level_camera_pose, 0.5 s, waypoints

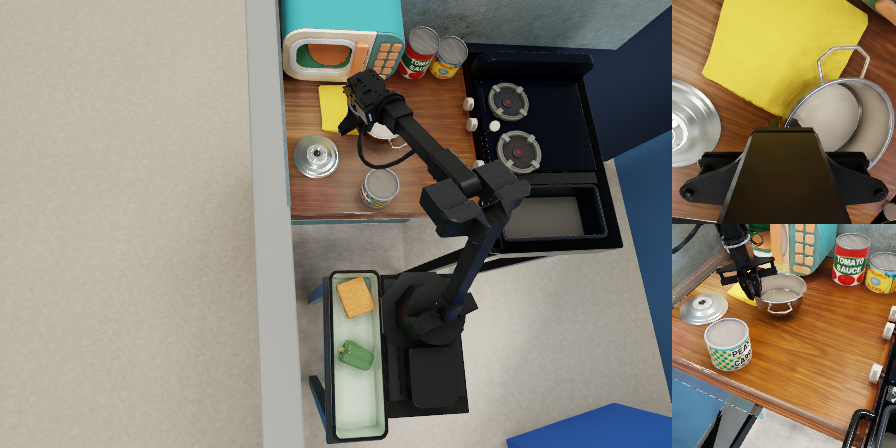R 138 667 360, 19 98 7, 85 -20 49, 7. Camera 770, 12 96 24, 99 -13 0
R534667340519598507585480549007

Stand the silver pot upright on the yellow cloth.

R524667342516598514570479569000
